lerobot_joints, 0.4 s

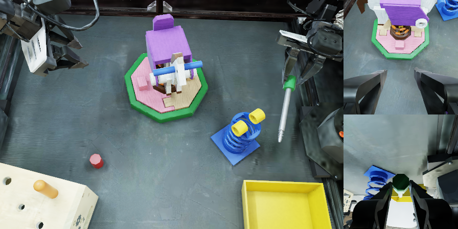R joints -71 -6 44 24 83 -155, 127 -332 102, -57 21 -80, -27 -96 -6, 26. L joints 18 -30 42 2 37 -2, 105 156 212, 21 -62 -76, -95 -32 0, 35. Camera -261 -11 699, 44 -4 -90, 1 -100 5
{"right_j1.pos": -71.1, "right_j2.pos": -5.8, "right_j3.pos": 43.8, "right_j4.pos": 23.7, "right_j5.pos": 82.9, "right_j6.pos": -155.2, "right_grip.pos": 43, "left_j1.pos": 17.7, "left_j2.pos": -30.0, "left_j3.pos": 41.9, "left_j4.pos": 1.9, "left_j5.pos": 37.1, "left_j6.pos": -2.2, "left_grip.pos": 60}

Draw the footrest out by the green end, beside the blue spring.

{"right_j1.pos": -57.4, "right_j2.pos": 7.4, "right_j3.pos": 36.4, "right_j4.pos": 21.4, "right_j5.pos": 84.8, "right_j6.pos": -159.0, "right_grip.pos": 0, "left_j1.pos": 17.5, "left_j2.pos": -29.6, "left_j3.pos": 42.2, "left_j4.pos": 1.6, "left_j5.pos": 37.0, "left_j6.pos": -2.3, "left_grip.pos": 61}
